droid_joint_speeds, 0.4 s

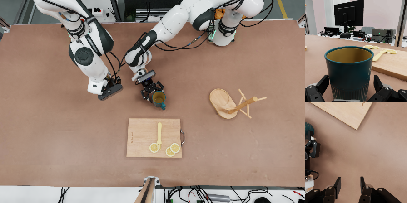R joints 15 14 17 -113 0 126 1, 503 -204 199, -3 6 -100, 50 -86 -7, 42. L joints -61 66 -7 -75 83 88 -143, 501 47 44, 84 52 -17, 53 -85 0, 89. Camera 872 46 1050, -34 -3 -94, -1 100 -3

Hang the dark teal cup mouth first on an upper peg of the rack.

[0.00, 0.00, 0.00, 0.00, 0.00, 0.00, 0.00, 0.53, 0.03, 0.00, 0.02, -0.01, 0.02, 0.04, -0.01, 0.00]
